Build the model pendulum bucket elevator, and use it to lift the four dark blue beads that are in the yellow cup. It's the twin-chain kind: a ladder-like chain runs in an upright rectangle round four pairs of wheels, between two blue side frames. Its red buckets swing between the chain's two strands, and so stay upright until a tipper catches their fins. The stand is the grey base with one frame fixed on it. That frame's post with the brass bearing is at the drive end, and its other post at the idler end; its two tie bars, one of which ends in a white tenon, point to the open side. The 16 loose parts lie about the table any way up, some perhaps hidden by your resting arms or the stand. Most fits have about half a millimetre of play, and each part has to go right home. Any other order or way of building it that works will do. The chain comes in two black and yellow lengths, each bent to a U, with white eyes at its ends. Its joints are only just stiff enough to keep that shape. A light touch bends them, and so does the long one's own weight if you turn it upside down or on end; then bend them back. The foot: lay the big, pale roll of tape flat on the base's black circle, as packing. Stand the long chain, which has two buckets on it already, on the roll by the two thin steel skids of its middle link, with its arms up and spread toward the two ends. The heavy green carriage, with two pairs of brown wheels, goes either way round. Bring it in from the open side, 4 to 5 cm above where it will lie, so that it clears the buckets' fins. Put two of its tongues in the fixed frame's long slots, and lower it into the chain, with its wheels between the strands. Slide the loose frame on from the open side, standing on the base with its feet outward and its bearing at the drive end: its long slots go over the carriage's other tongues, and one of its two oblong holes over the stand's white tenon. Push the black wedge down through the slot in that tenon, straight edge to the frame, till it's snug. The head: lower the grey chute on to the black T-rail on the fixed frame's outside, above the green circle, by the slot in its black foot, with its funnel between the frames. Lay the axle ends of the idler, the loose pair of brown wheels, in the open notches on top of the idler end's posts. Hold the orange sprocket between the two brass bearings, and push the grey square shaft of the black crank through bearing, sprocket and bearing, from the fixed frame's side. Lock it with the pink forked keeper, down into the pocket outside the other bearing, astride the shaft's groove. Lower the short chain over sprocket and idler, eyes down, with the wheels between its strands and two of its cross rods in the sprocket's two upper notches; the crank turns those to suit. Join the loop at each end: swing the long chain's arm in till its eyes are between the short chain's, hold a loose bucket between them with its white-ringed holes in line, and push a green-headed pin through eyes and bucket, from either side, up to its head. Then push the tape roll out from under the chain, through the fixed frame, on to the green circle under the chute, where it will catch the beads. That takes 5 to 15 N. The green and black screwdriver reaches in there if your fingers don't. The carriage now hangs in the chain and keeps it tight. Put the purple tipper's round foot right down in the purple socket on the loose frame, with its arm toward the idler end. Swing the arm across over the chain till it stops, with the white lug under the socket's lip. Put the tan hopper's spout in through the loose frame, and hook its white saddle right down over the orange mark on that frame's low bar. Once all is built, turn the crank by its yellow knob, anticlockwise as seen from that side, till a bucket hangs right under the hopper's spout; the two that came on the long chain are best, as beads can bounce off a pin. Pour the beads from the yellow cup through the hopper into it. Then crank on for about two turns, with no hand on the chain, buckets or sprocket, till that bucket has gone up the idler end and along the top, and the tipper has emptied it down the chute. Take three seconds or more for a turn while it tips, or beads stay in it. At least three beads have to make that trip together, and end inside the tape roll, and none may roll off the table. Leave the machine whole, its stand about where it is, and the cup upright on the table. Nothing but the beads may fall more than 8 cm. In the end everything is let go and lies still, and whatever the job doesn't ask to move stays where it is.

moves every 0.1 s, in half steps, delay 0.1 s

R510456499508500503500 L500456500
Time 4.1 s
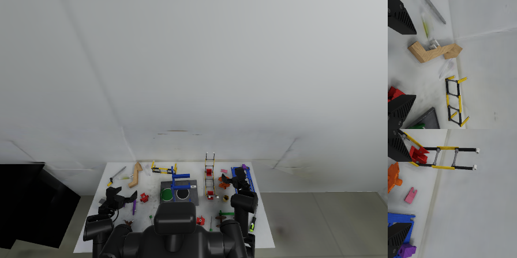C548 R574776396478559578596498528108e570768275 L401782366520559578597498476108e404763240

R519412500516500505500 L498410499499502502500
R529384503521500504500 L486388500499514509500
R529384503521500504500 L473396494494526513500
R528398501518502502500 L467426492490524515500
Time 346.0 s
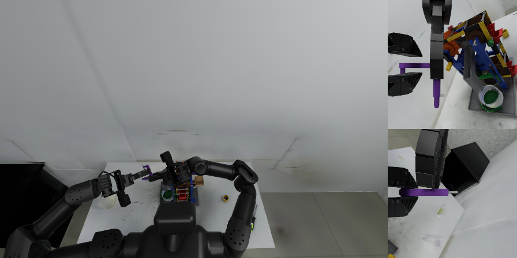C548 R442731361422560514547544576016e574705344 L442718364554555564422561514032e355695267

R522478503512472486490 L447472472487494494500
R528466511515470484490 L447494494479488488500
R527464513516470487490 L451510509473486487500
R528466511514468485490 L460526514468486484500
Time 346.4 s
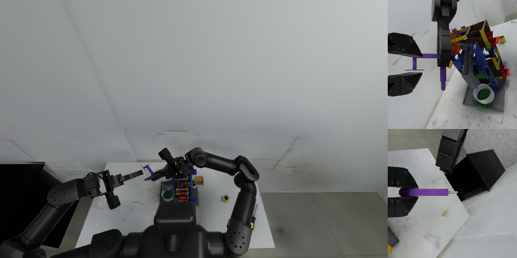C548 R446729360425566504537536585016e573698345 L434713360554557561425565506032e356693260

R529466510514468485490 L467530517468486484500
R527464510514470485490 L479532517467486485500
R526464508514470485490 L491530518467486485500
R524464507514468485490 L505530515468486484500
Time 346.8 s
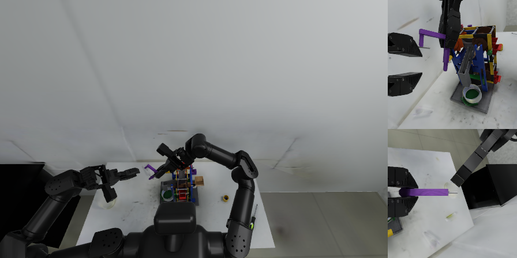C548 R452724362433574494519525595016e568688346 L428717362556564553433572484032e355694264

R526464505514468485490e482438491 L513530513468486484500
R526466505514468485490e494426484 L520532513465486484500
R531470508518468483490 L523530515465486484500
R532474506517468482490 L524530514468486484500
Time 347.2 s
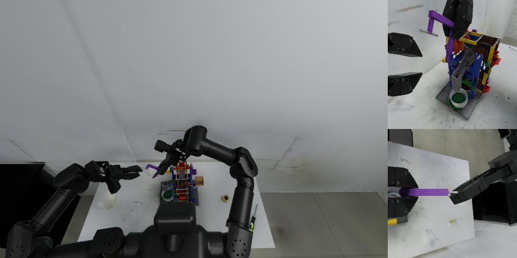C548 R459716363445582486495513599016e564675345 L431722366560568542446573458032e355696272

R529474503515468484490 L524530514468486484500
R531476504515468484490 L524532511467488485500
R533476505515468484490e500444474 L526532512467488485500
R533476508515468481490 L524530514467486485500
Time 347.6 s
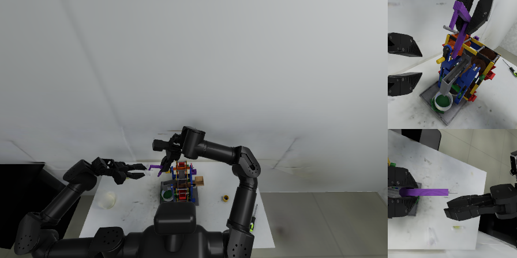C548 R464711363458589483472505596016e563665341 L437727369565569533460567438032e355699280

R534474510515470481490 L524530511467488485500
R529474510515470484490 L524530511468488484500
R529474507514468485490 L524530514468486484500
R531474508513468484490 L524530514467486485500
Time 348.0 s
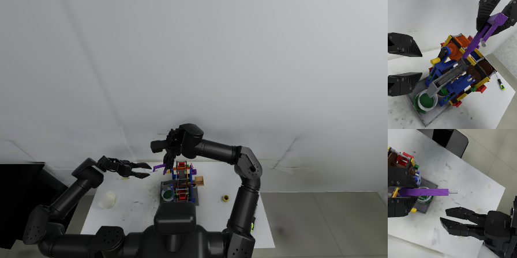C548 R471706364473595484450500587016e563657337 L442731372571567524474556421032e356702286

R531474508513468484490 L526530512467488485500
R531474508514468485490 L526530512467488485500
R529476507514468485490 L524530514468486484500
R532486509513468487490e505478482 L524530514468486484500e511532527
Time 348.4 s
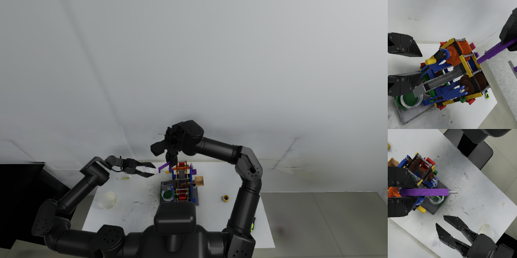C548 R477700366487599489431499572016e562653335 L448735374576563516487539409032e358706293

R536494511511466490490e513482484 L523532513467486485500e513534528
R547508516509466494490 L526526512466488482500
R550520519508464496490 L526526515468488484500
R551534517504464498490 L525528516468486484500
